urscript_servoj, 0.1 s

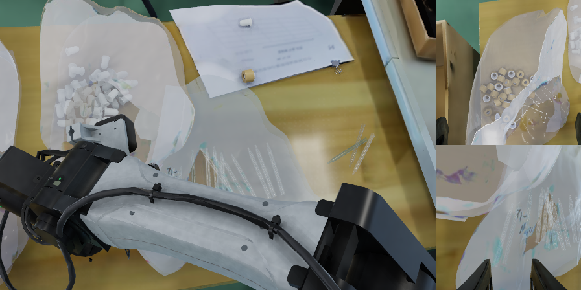R joints 59 103 73 -64 38 46, 249 -40 98, 50 -37 -79, 11 -87 48, 30. L joints 13 77 99 -83 7 11, 279 291 314, 50 -1 -87, -1 -100 0, 98. Camera 9 -5 707, 44 -20 -88, -9 -98 18
servoj([1.0284, 1.8003, 1.2724, -1.1136, 0.6635, 0.8054]) # right
rq_move(176) # right
servoj([0.2246, 1.3430, 1.7332, -1.4543, 0.1153, 0.1971]) # left
rq_move(0) # left

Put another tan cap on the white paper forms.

servoj([1.1882, 1.9308, 1.4071, -1.2286, 0.7701, 1.4842]) # right
rq_move(179) # right
